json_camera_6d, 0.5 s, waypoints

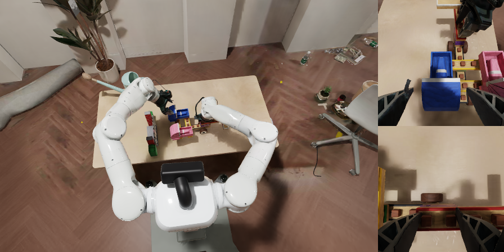R 105 -34 1351, -3 22 98, 99 -16 7, 45. L -106 -110 1280, 51 33 80, 16 87 -46, 75. Camera 1304, -2 -46 -89
{"right": {"position": [0.105, -0.034, 1.351], "rotation": [-0.167, -0.963, 0.210, 0.985, -0.157, 0.066], "gripper": 0.045}, "left": {"position": [-0.106, -0.110, 1.280], "rotation": [0.844, -0.366, -0.392, 0.163, 0.871, -0.463], "gripper": 0.075}}

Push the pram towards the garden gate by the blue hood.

{"right": {"position": [0.106, -0.026, 1.357], "rotation": [-0.168, -0.962, 0.217, 0.985, -0.158, 0.064], "gripper": 0.000}, "left": {"position": [-0.105, -0.110, 1.280], "rotation": [0.844, -0.366, -0.391, 0.163, 0.871, -0.463], "gripper": 0.076}}
